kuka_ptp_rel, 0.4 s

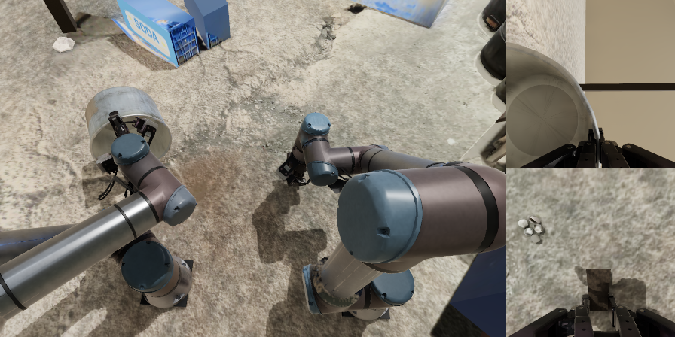R joints 98 -87 134 -137 -84 -97, 362 -84 41, -2 12 -99, -96 -27 -1, 27. L joints 48 -126 141 -10 14 -94, 400 464 305, 83 55 -2, 2 1 100, 4. Camera -154 32 944, 52 2 -85, 5 -100 1

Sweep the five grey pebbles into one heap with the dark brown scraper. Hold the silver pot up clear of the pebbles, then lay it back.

R: GRIP(0.4)
L: PTP_REL {A1 -3.40, A2 2.73, A3 -0.37, A4 -3.16, A5 3.42, A6 0.87}
L: GRIP(0.3)
